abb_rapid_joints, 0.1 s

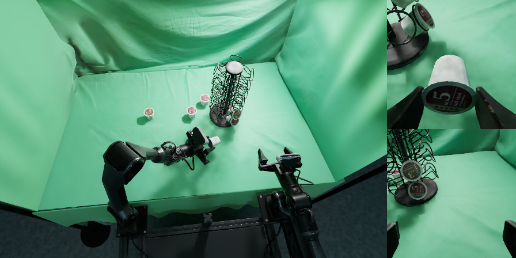R joints 4 0 1 -3 20 7, 176 -286 151, 95 6 -30, 3 -100 -9, 100. L joints -45 106 -39 25 -35 -4, 268 -46 71, 40 -78 -48, -91 -42 -9, 48. Camera -163 46 991, 48 -3 -87, -8 -100 -1
T_ROB_R: MoveAbsJ [4.2,0.0,1.2,-2.6,20.0,7.3], vmax, fine, tool0;
T_ROB_R: g_MoveTo 99.8;
T_ROB_L: MoveAbsJ [-44.5,105.8,-38.8,25.3,-35.1,-3.8], vmax, fine, tool0;
T_ROB_L: g_MoveTo 48.2;

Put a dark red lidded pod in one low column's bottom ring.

T_ROB_L: MoveAbsJ [-37.9,104.5,-43.8,40.1,-30.5,-18.4], vmax, fine, tool0;
T_ROB_L: g_MoveTo 43.2;
